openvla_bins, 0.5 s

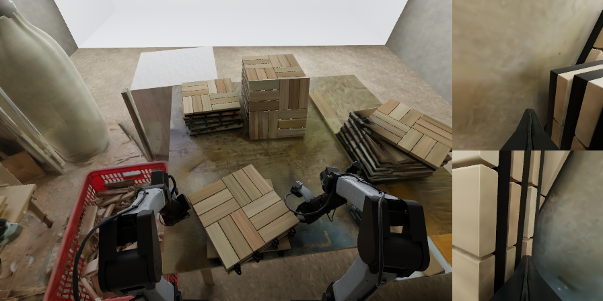R 249 246 800, -55 57 60, 70 -7 71, 0. L -148 242 835, 35 44 83, 79 -61 0, 0. Camera 825, -1 -66 -75

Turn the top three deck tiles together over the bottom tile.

128 123 113 121 122 136 0 127 128 128 128 128 128 0
